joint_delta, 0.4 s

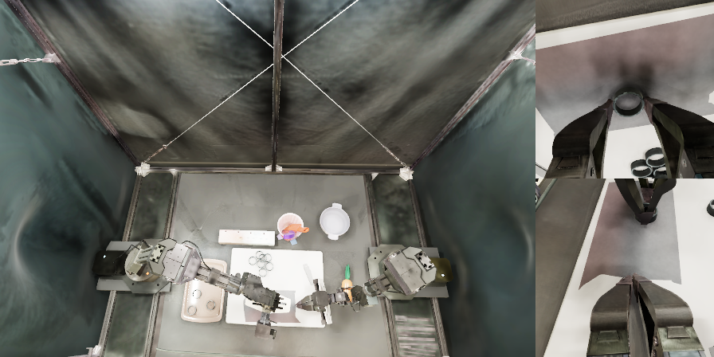R joints 29 19 62 23 -53 -4, -129 -102 17, -13 87 -48, 99 15 0, 0. L joints -16 32 -5 2 63 80, -120 10 20, 1 0 -100, 13 99 1, 30. Camera -219 15 1234, 45 1 -89, 2 -100 0

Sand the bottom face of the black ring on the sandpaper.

R501503498496516495500 L485425636498454489484
